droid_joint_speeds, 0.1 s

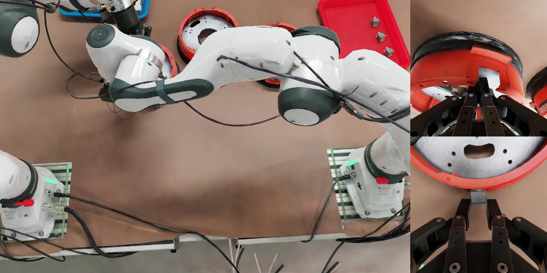R joints 70 58 1 -58 -2 116 88, 246 214 63, 0 0 -100, -28 -96 0, 24. L joints -34 33 7 -107 -33 117 -37, 435 181 48, -44 -23 -87, 49 -87 -2, 0. Camera -249 8 1085, 34 -2 -94, -7 -100 0

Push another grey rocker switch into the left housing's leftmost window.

[0.00, 0.00, 0.00, 0.00, 0.00, 0.00, 0.00, 1.00, 0.00, 0.00, 0.00, 0.00, 0.00, 0.00, 0.00, 1.00]
